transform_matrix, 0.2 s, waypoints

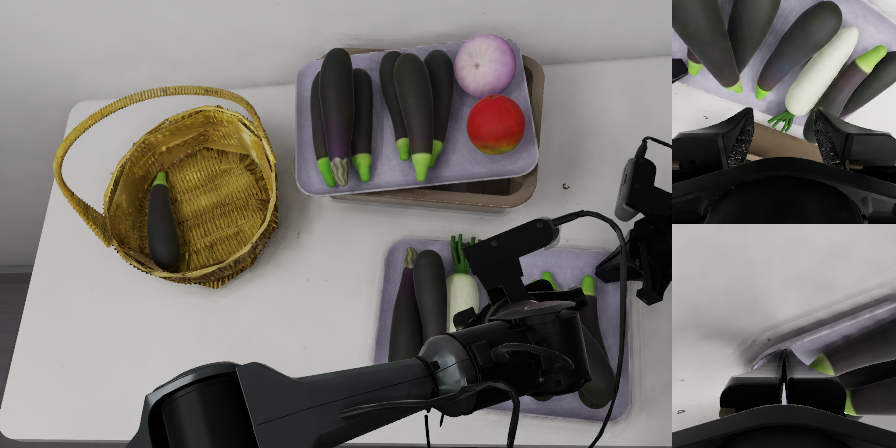R 321 -186 18, -5 61 -79, -90 31 30, 0. L 234 -46 128, 41 8 -91, -35 93 -8, 51. Camera 0 3 863, 42 16 -89, 3 -99 -17
right matrix: -0.425 -0.904 -0.050 0.321 -0.728 0.308 0.612 -0.186 -0.538 0.296 -0.789 0.018; gripper: 0.000
left matrix: -0.844 -0.347 0.409 0.234 -0.346 0.935 0.078 -0.046 -0.409 -0.076 -0.909 0.128; gripper: 0.051

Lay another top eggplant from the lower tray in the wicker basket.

right matrix: -0.423 -0.905 -0.040 0.321 -0.728 0.313 0.610 -0.186 -0.539 0.288 -0.791 0.018
left matrix: -0.838 -0.374 0.398 0.196 -0.390 0.920 0.042 -0.124 -0.382 -0.120 -0.916 0.116; gripper: 0.052
